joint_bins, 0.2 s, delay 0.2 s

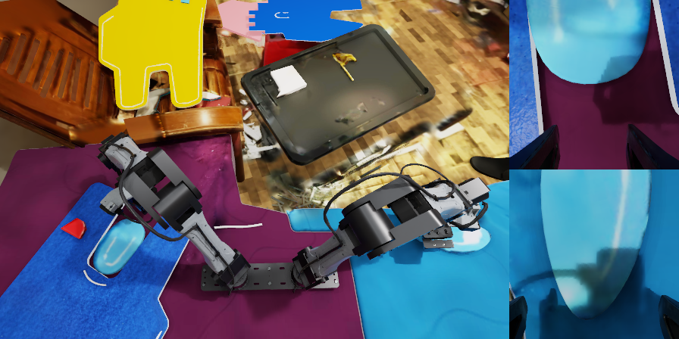R joints -69 103 66 -34 9 23, 116 -466 60, -2 -36 -93, -100 7 0, 98. L joints 46 116 85 -65 -21 -101, 203 390 62, -32 20 -93, 55 83 -2, 50. Camera -104 29 838, 48 1 -88, -2 -100 -2

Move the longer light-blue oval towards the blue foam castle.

128 128 128 128 128 128 255 112 118 116 130 129 126 130
